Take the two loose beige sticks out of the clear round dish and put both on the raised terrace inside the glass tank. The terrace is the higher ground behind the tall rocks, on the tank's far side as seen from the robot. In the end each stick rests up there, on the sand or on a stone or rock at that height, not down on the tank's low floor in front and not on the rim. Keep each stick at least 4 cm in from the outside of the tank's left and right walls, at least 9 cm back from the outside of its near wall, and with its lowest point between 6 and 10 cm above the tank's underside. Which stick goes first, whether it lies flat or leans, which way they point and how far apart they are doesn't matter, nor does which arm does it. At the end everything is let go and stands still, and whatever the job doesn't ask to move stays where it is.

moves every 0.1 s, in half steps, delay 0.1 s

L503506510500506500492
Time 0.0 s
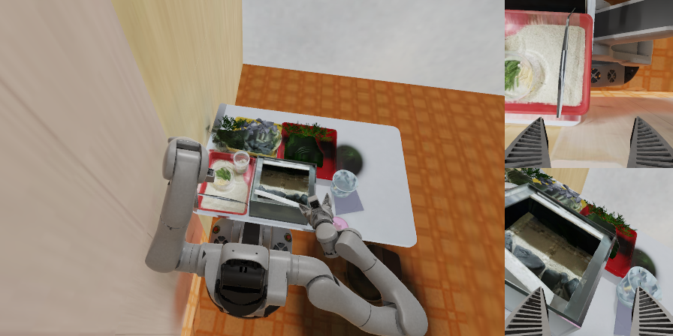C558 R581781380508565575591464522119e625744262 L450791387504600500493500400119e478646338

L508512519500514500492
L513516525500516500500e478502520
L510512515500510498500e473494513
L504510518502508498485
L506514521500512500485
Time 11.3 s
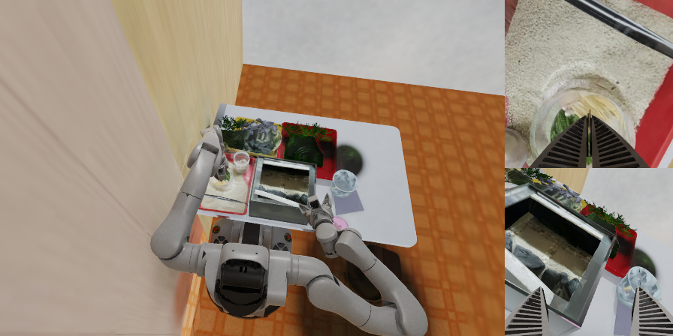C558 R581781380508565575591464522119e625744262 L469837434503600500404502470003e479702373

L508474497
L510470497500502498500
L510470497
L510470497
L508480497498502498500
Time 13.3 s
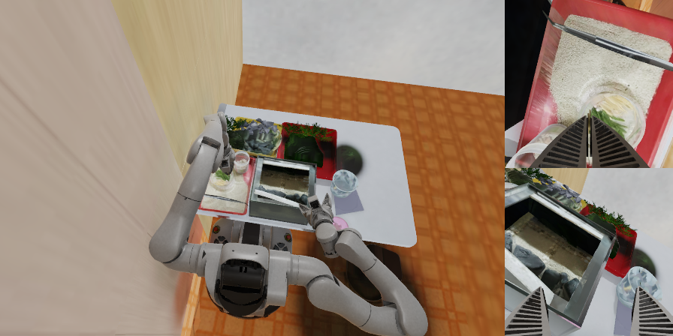C558 R581781380508565575591464522119e625744262 L480815432509600498402509483003e482687368

L514482497
L516484498500504498500
L522480496500504496500
L524476496500506496500
L522478496500506498500
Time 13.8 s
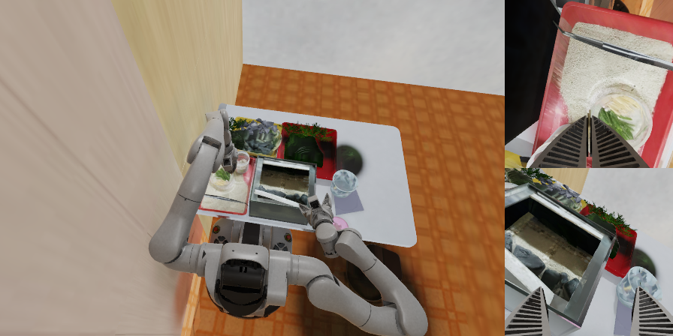C558 R581781380508565575591464522119e625744262 L485810430512599498401511487003e483684367

L522478498500506498500
L524478498500506496500
L522476496500506496500
L516482498
L516484498500504498500
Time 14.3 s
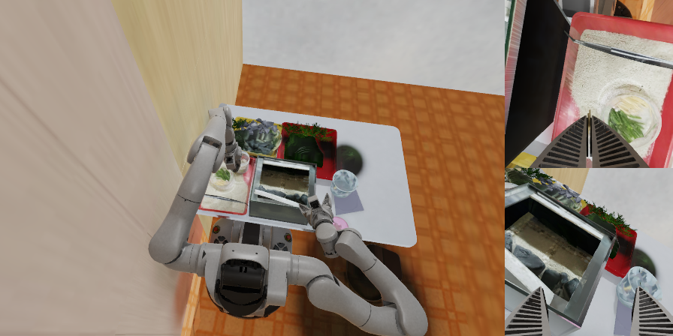C558 R581781380508565575591464522119e625744262 L491805430514599497401514492003e483682366

L522482496
L524480496500504498500
L526478497500506496500
L524478498500506496500
L522478498502506498500
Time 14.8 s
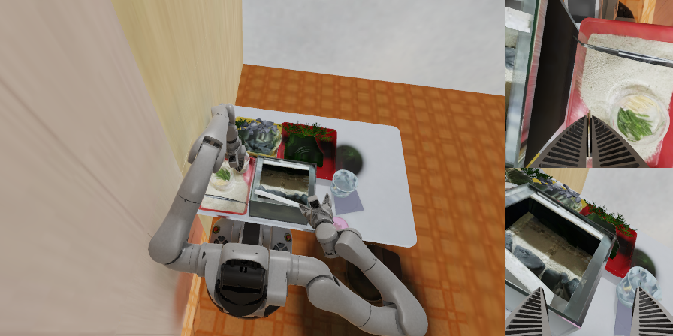C558 R581781380508565575591464522119e625744262 L495801429515599496401515495003e484681365

L522478496502506498500
L518486496
L516486496498504498500
L522482496500506496500
L526484495500504496500
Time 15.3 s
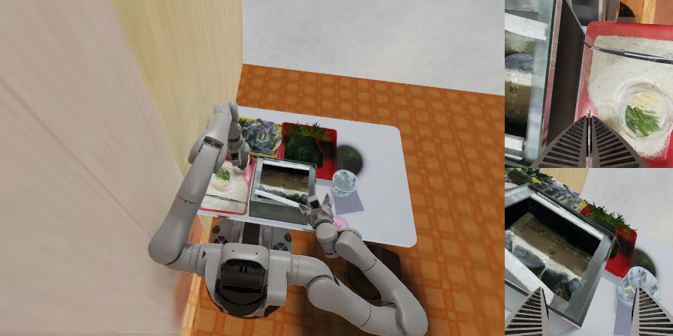C558 R581781380508565575591464522119e625744262 L500796428517598496401517500003e485680364

L522480498500504498500
L524480496500506496500
L524482496500506496500
L522482498
L524480498500504498500
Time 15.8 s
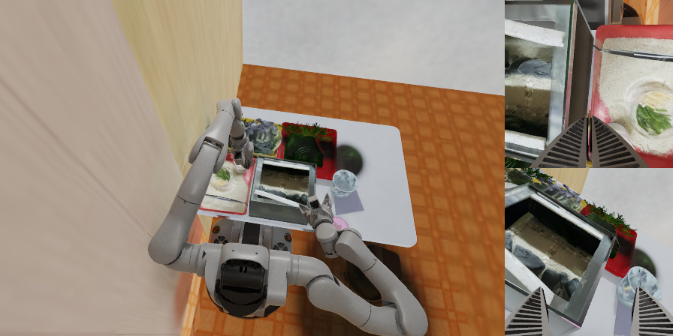C558 R581781380508565575591464522119e625744262 L507792427520598495402520504003e485679363

L524480496500506498500
L518486496
L510494497
L504498498
hold
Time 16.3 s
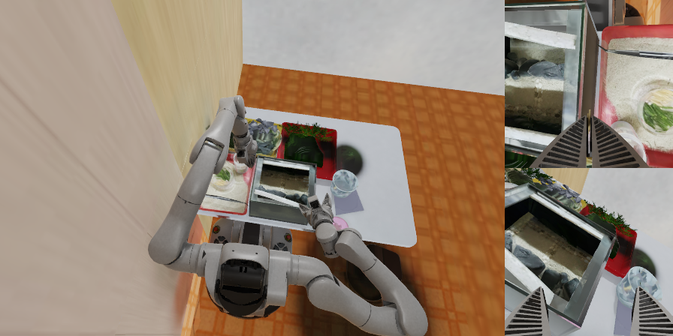C558 R581781380508565575591464522119e625744262 L510789427521598494402521507003e486679363

hold
L514498497498502498500
L524496498
L526498497498500496500
L526498495
L526502495498500498500
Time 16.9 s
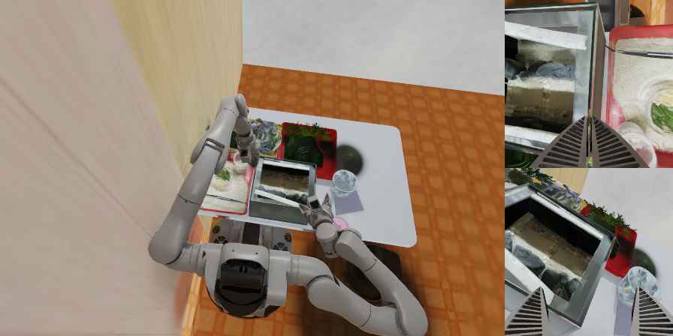C558 R581781380508565575591464522119e625744262 L515788426522597493403523508003e486681363

L528506495
L525508493496500498500
L525508493
L526508495496500498500
L528506495
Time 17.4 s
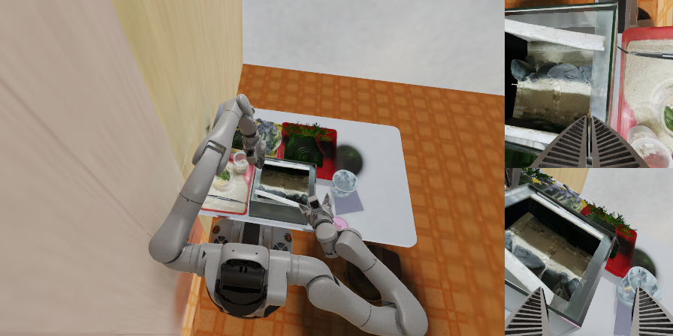C558 R581781380508565575591464522119e625744262 L522788425524597491403525507003e487685365

L516506496
L516512496498500498500
L522516498
L524520498498500496500
L524520500
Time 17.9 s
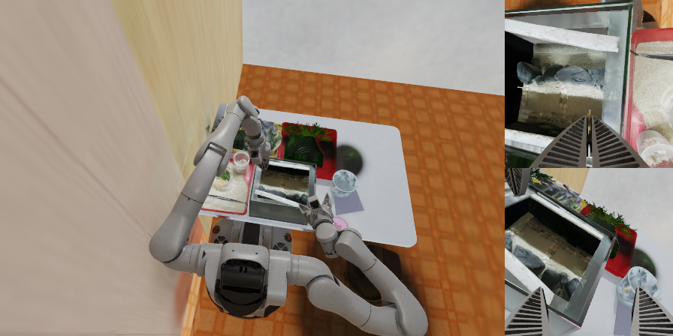C558 R581781380508565575591464522119e625744262 L528790424525596489404526507003e487690366

L524520500
L524520500498500498500
L518514500e503532506
L510520499
L513526493
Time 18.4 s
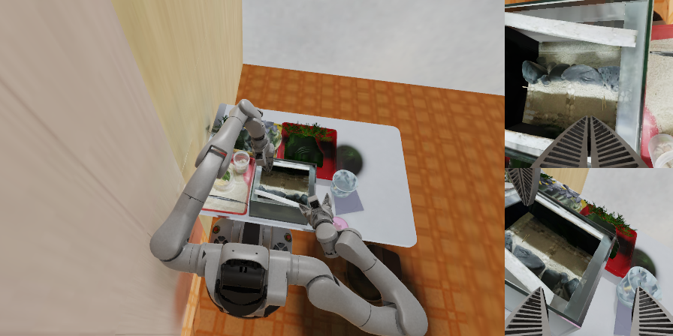C558 R581781380508565575591464522119e625744262 L533794424527595488404528506000e487696367

L516528494
L516528498
L518528498
L518528498
L518528498
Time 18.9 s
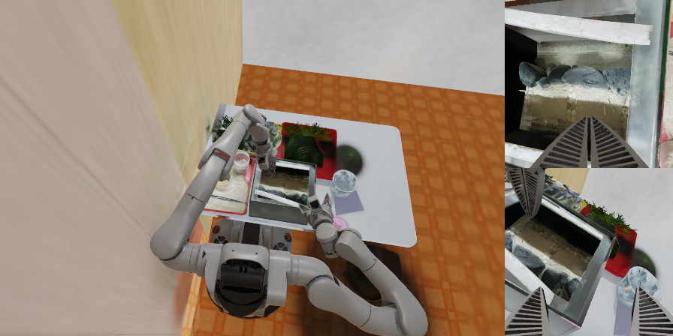C558 R581781380508565575591464522119e625744262 L537800422527596487404528507000e489700367

L518526498
L516526498
L514528499
L512530497
L512530497
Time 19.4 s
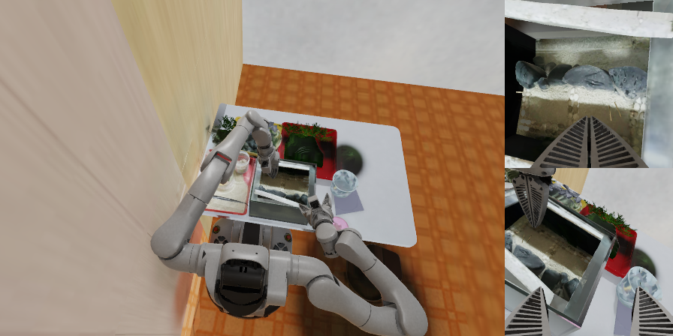C558 R581781380508565575591464522119e625744262 L540806421527595487404528507000e490705367

L508530499e504532498
L508530501e502532500
L515528492
L508524497
L502522502
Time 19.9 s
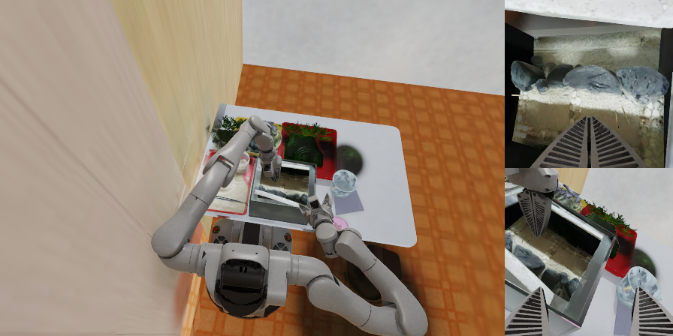C558 R581781380508565575591464522119e625744262 L543812420527595487404528507000e491711366

L502514504
L502514504
L504514502
L504516502
L502516502
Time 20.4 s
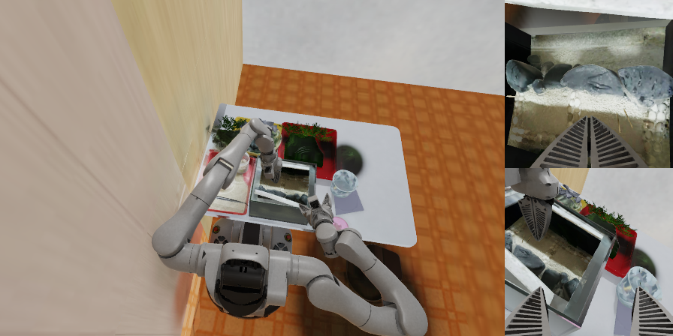C558 R581781380508565575591464522119e625744262 L544816420527595487404528507000e491714366

L502514502
L502512504
L500512504
L502510502
L502510504
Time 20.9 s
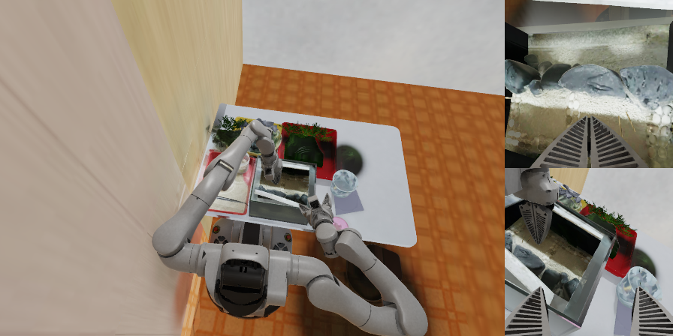C558 R581781380508565575591464522119e625744262 L545819419527596487404528507000e490717366

L502508504
L502508502
L500508504
L502506504
L502506504
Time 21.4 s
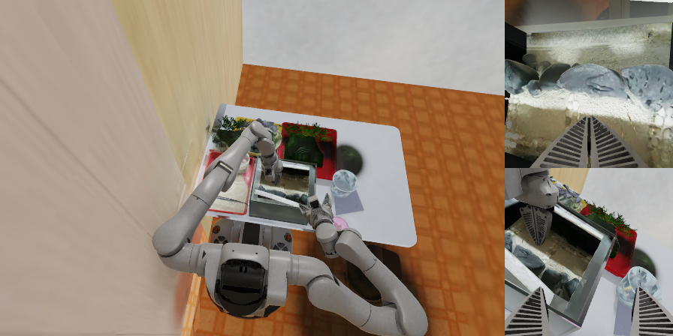C558 R581781380508565575591464522119e625744262 L545821419526596487404528507000e490719366

L502506504
L500508504
L500508502
L502506502
L502506504
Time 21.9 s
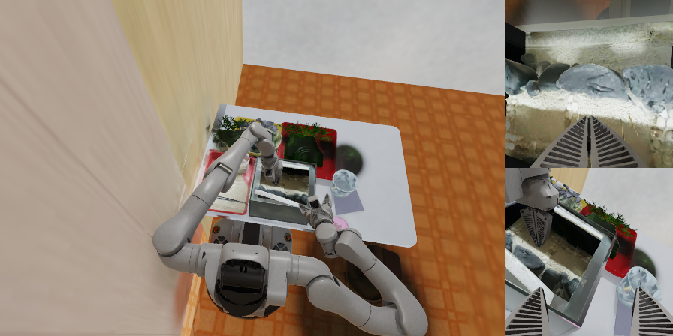C558 R581781380508565575591464522119e625744262 L545822419526596487404528507000e490721366

L502506504
L502506502
L500506504
L500504504
L500502504
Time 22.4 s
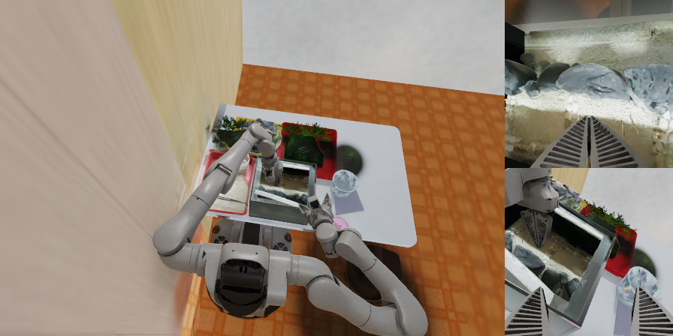C558 R581781380508565575591464522119e625744262 L546823419527596487404528507000e490723366

hold
L500502504
L500502504
hold
hold
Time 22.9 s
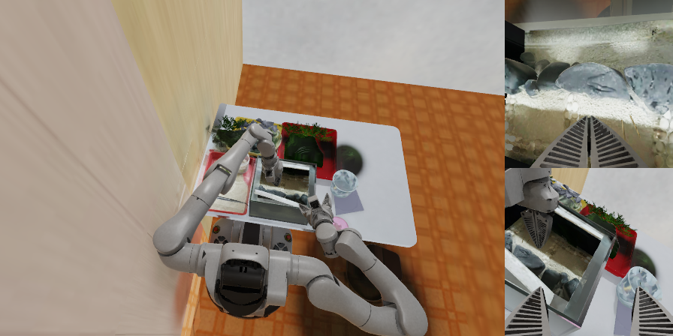C558 R581781380508565575591464522119e625744262 L546823419527596487404528507000e490723366

hold
hold
L496494502505500506525
L494488503509500511525
L493484507510504519538
L495486509507502513527
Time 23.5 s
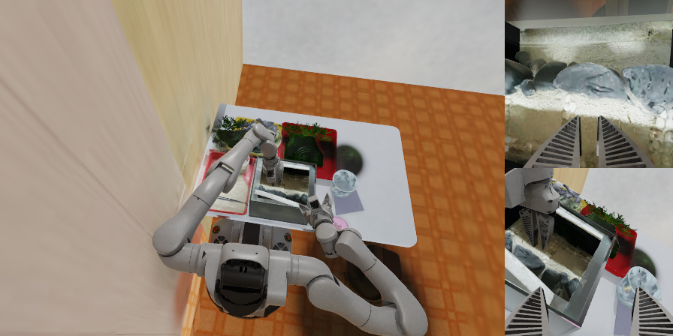C558 R581781380508565575591464522119e625744262 L545822420521597490403522508030e492719365

L502498502502500504513
L502502498
hold
hold
hold
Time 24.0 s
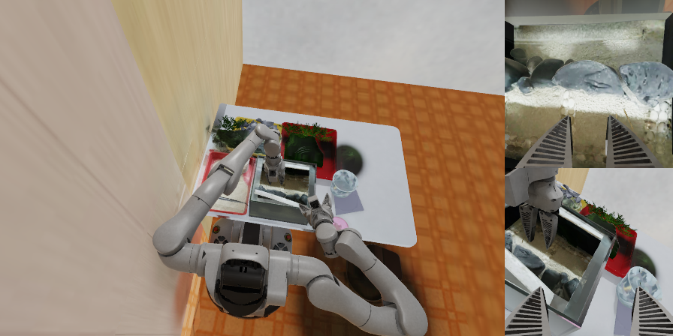C558 R581781380508565575591464522119e625744262 L544821420517598492402518508049e493721364

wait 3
L498502500502502502500e498526496
L498500500502502504506e498536496
L499504494502504502506
L498502496502504502506
L496500498
L496500500504502502505e487550495
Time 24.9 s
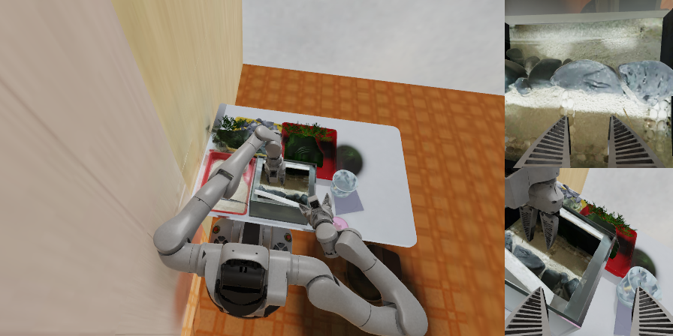C558 R581781380508565575591464522119e625744262 L544821421515599493402516510056e493727363

L496500500e483556494
L497504494504504502505
L498498496
L496500498504502502505
L496498498
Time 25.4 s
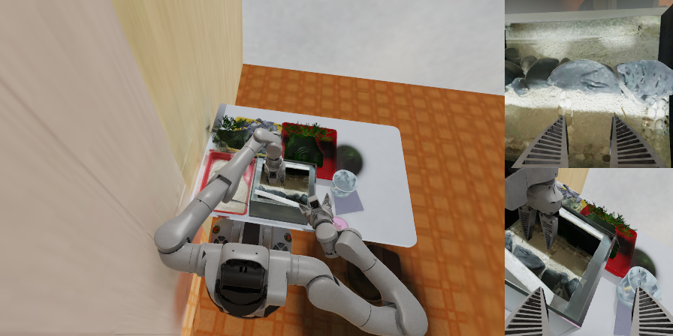C558 R581781380508565575591464522119e625744262 L544821421514599496402515512062e491735362

L498498498502502502505
L496498498504502502500e476532502
L496496500506502503505e474538503
L498500496504500504500
L497498494503500506506
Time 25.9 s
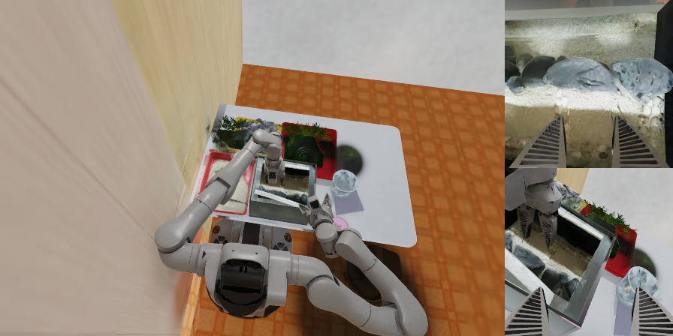C558 R581781380508565575591464522119e625744262 L542821422513599498402513512069e488739362

L499498492505500506505
L497498494505500506507e486524497
L501500492502500504505e482522502
L499498492503500506507
L499496490505500508505
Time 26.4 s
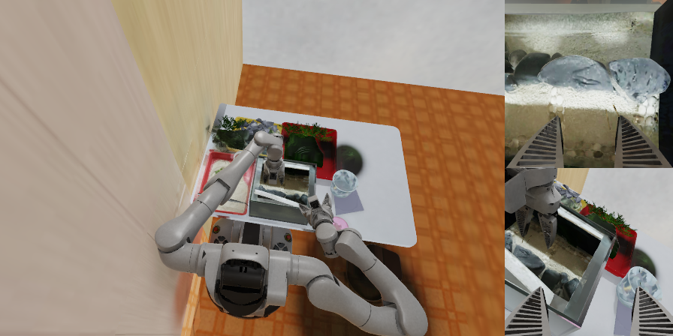C558 R581781380508565575591464522119e625744262 L541822422509600500401509510078e486741362

L503496488505502506500
L504498483502502504500
L504500480500502504500
L502502480
L502502478500502504500
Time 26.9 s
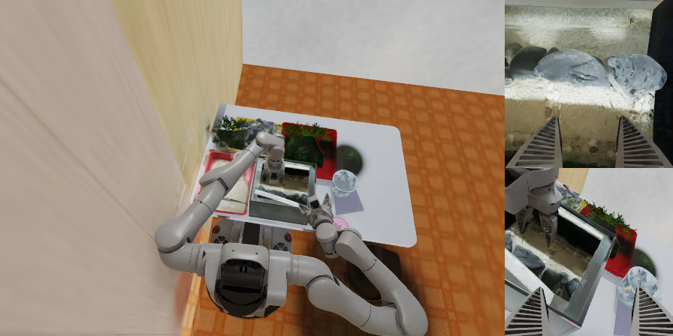C558 R581781380508565575591464522119e625744262 L540822424506600503400506507081e480741366

L502502476e475500513
L501506472499504506500
L499508470497504506500
L503508468497504506500
L503508468496504504500
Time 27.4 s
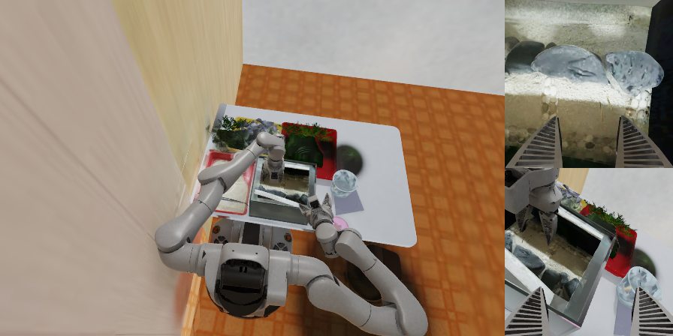C558 R581781380508565575591464522119e625744262 L539821425504600505400504505081e477739368

L505508465496506504500
L505506465496506504500
L507506465496506502500
L507508465496506502500
L504510463496506502500
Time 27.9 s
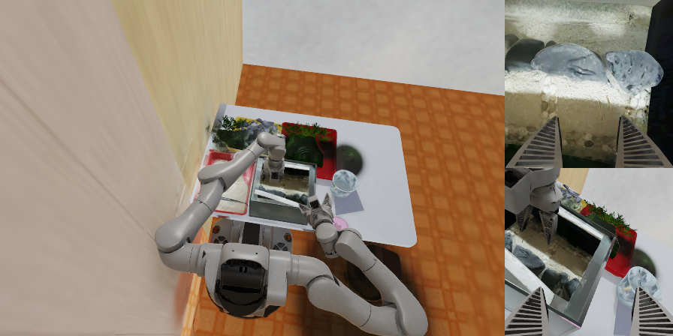C558 R581781380508565575591464522119e625744262 L539821425503600506400503504081e476739369

L501508474496504502500
L501504486
L501502492
L501500494
L502500496
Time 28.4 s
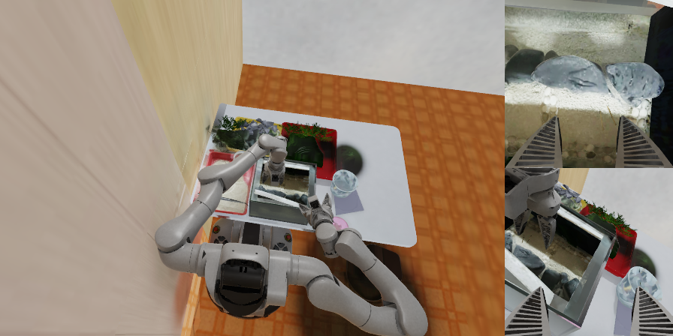C558 R581781380508565575591464522119e625744262 L539822422502600504400502506081e475739369

hold
hold
hold
L500506498
L498508496
L500506498
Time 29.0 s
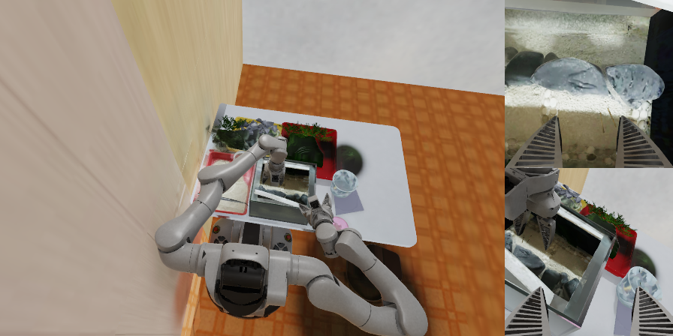C558 R581781380508565575591464522119e625744262 L539823421502600504400502507081e475739369

L498506502
L498508502
L496506502e489492507
L498506504e489490509
L500504504
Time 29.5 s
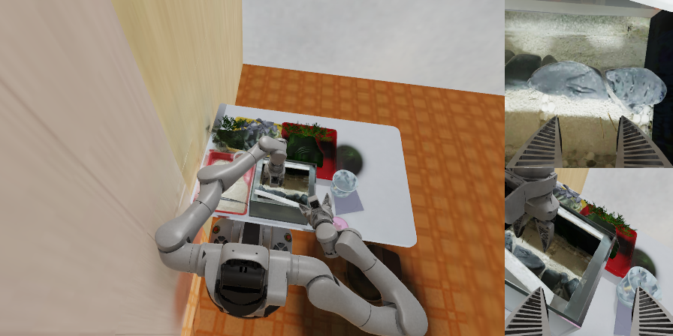C558 R581781380508565575591464522119e625744262 L538824420502600503400502507081e474740370

L498504504500498500495
L496504504500498500495
L496504504500498500495
L496500504500498500495
L494500505500498500495e489490509
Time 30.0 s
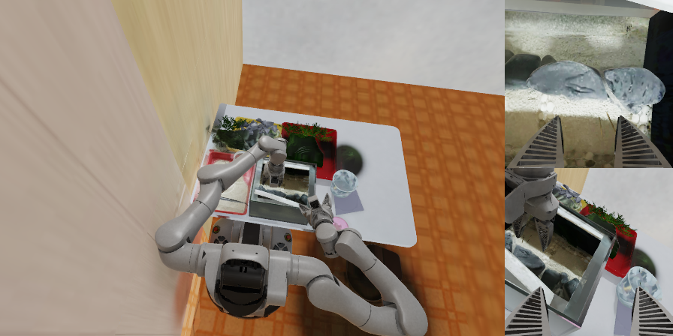C558 R581781380508565575591464522119e625744262 L538824420501600503400501507075e473739370

L494500505500498500495e489486509
L496500504500498502495
L494500505502498502495
L496500504502498500495e492494505
L494500505500498500495
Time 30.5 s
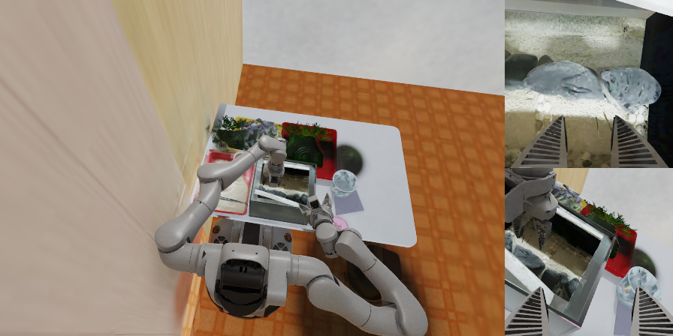C558 R581781380508565575591464522119e625744262 L537824421500600503400500507064e472737371

L496500504500498502495
L496500504502500502495
L496500502502500502495
L496500502500500502495
L494500505500498502495
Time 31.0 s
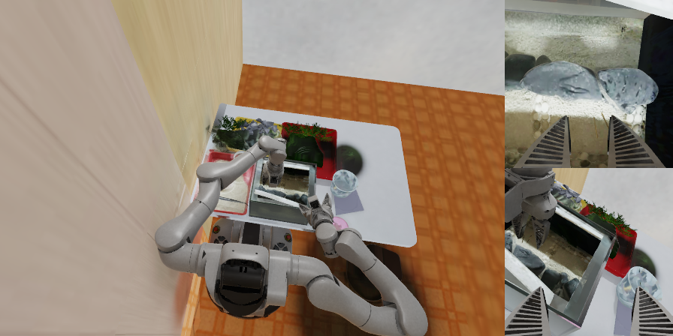C558 R581781380508565575591464522119e625744262 L536824421500600503400499507054e471737372

L496500504502498500495e494492505
L498500504502498500495e492492505
L500500504500498500495
L502500504500498500495
L502500504502500498495
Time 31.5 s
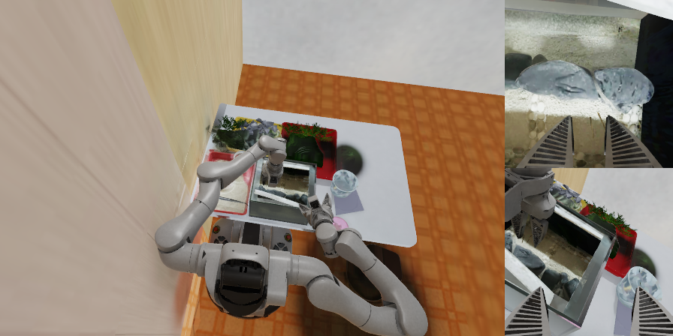C558 R581781380508565575591464522119e625744262 L535824421498600503400498506044e471736372

L502496502502500498495
L498496502502498500495
L498498504502498500495
L500498504502498500495
L500498504502500500495
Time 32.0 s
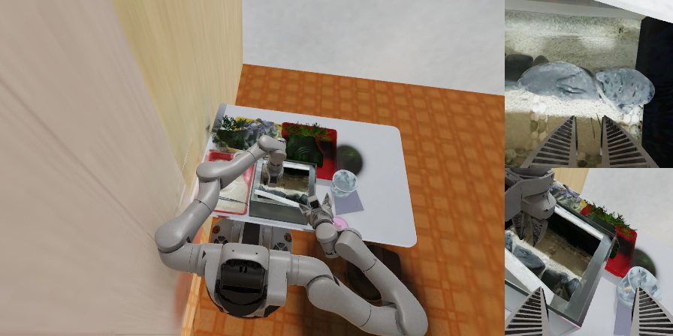C558 R581781380508565575591464522119e625744262 L535824420499600503400499507033e470736372

L498498504502500500495
L500498502502500500495
L500498502500500500495
L500498502500498500495
L500500502500500500495
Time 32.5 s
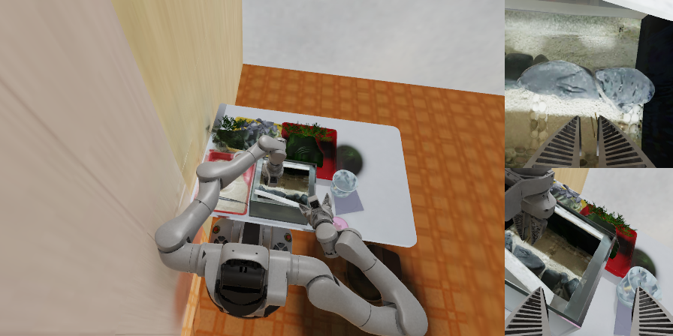C558 R581781380508565575591464522119e625744262 L535824421499600504400499506022e471736372

L500500500500500500495
L500500500500500500495
L500500500500500500495
L500500500500500500495
L498500500500500500495
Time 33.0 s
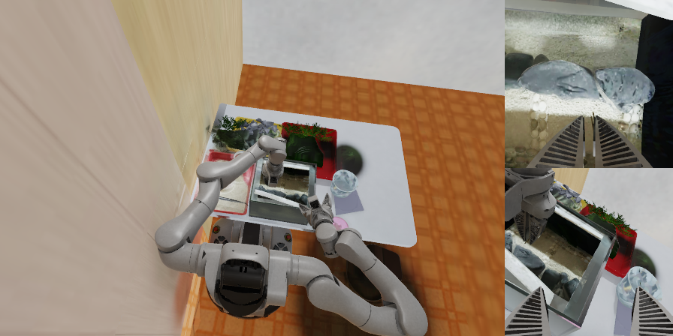C558 R581781380508565575591464522119e625744262 L535824421499600504400499506011e471736372

L498500500500500500495
L500500500500500500495
hold
hold
hold
L500500500500500500508
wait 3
L500494500
L500486498
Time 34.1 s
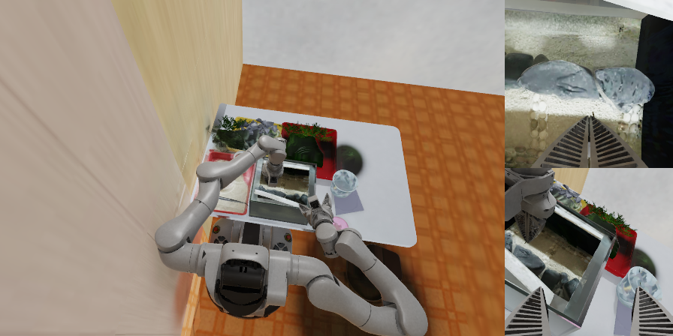C558 R581781380508565575591464522119e625744262 L535824421499600504400499506000e471736372

L500486498
L500488500
L500492500502500500530
L500496500502500500530
L502498498500500498517
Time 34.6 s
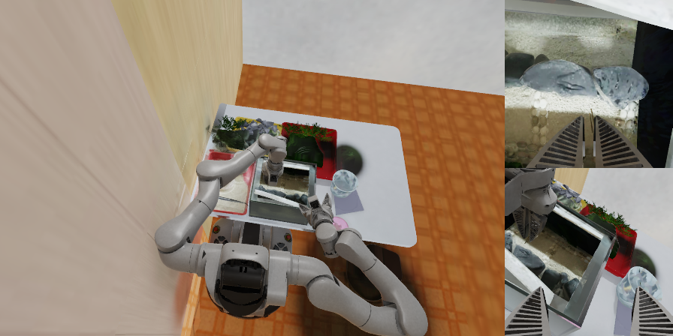C558 R581781380508565575591464522119e625744262 L535821421498600504400498506021e470734373

hold
hold
hold
hold
hold
